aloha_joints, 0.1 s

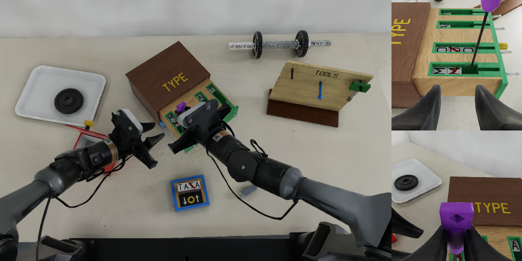R joints 54 84 -47 58 -15 -50, 306 14 238, 72 56 -42, 61 -79 -1, 16. L joints -19 83 -28 63 -31 -40, 293 91 155, 53 -66 -53, -79 -61 -2, 34. Camera -1 -4 865, 38 -2 -92, -3 -100 1
[-0.334, 1.441, -0.492, 1.098, -0.535, -0.693, 0.32, 0.940, 1.464, -0.827, 1.019, -0.270, -0.876, 0.15]

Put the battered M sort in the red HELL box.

[-0.338, 1.535, -0.546, 1.042, -0.591, -0.640, 0.33, 0.940, 1.464, -0.827, 1.019, -0.270, -0.876, 0.00]
